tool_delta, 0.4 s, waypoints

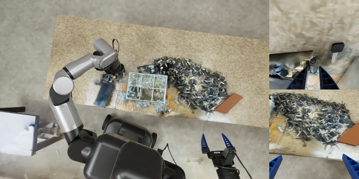R 428 861 -192, -3 57 82, 100 2 2, 102. L -116 999 175, 9 96 -25, 99 -6 10, 18. Camera 1034, 0 100 8, 100 0 0

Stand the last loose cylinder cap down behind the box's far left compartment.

L501499520501499500499
